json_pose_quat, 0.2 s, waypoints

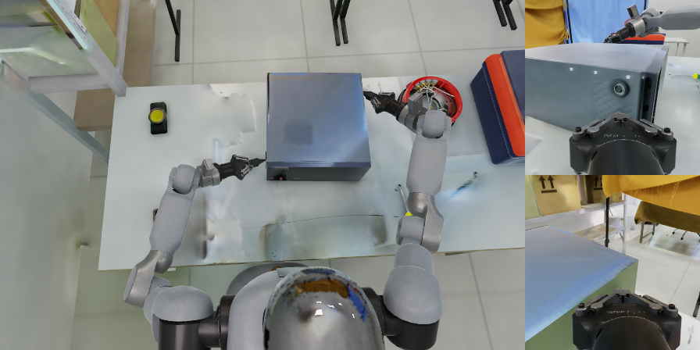R 730 -336 131, 72 54 -42, 60 -80 0, 0. L 498 45 84, 31 -90 -30, -94 -33 1, 0. Camera 65 59 1228, 31 -1 -95, -5 -100 -1
{"right": {"position": [0.730, -0.336, 0.131], "rotation": [0.171, -0.800, -0.267, -0.509], "gripper": 0.000}, "left": {"position": [0.498, 0.045, 0.084], "rotation": [0.345, 0.658, -0.465, 0.482], "gripper": 0.000}}

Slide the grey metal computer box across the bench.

{"right": {"position": [0.707, -0.355, 0.133], "rotation": [0.195, -0.777, -0.281, -0.528]}, "left": {"position": [0.497, 0.054, 0.086], "rotation": [0.347, 0.658, -0.468, 0.478]}}
